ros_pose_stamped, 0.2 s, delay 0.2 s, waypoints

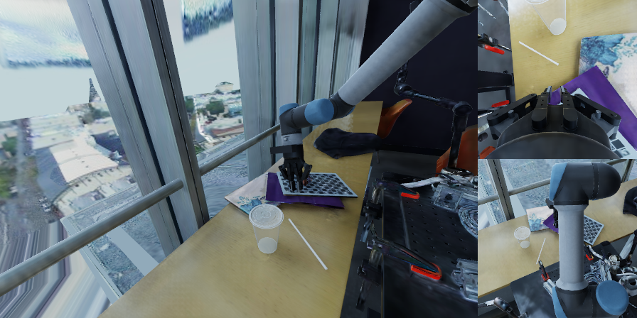R 598 -61 95, -23 29 -93, 96 -12 -27, 20. Camera 393 509 481, 58 -71 -40, -79 -60 -10
pose: {position: {x: 0.5978, y: -0.0606, z: 0.0953}, orientation: {x: -0.747, y: -0.638, z: -0.006, w: 0.186}}
gripper: {position: 0.0197}

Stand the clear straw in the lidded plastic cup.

pose: {position: {x: 0.5877, y: -0.0056, z: 0.0853}, orientation: {x: -0.494, y: -0.830, z: -0.052, w: 0.253}}
gripper: {position: 0.0204}
